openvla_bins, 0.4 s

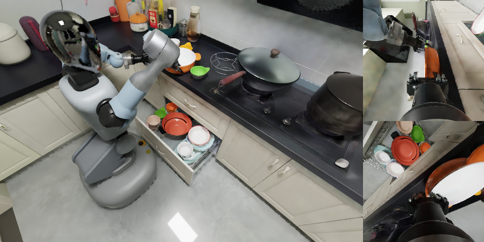R 5 -346 1093, 56 29 78, -12 -90 42, 26. L -157 -449 1127, 99 -10 8, 0 60 80, 64. Camera 1334, 1 -61 -79

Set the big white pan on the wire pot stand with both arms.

128 128 128 128 128 128 65 128 128 128 128 127 129 28
